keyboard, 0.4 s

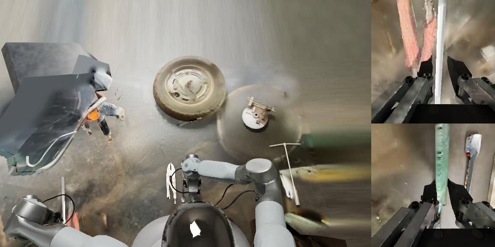R 36 1579 246, 0 99 -16, -100 0 -3, 17. L -636 1553 81, 6 99 -8, -98 4 -19, 21. Camera 1612, 0 93 37, 100 0 0

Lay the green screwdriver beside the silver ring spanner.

R> d1 f6 w1 x17 L> f22 w15 k2 j1 x1
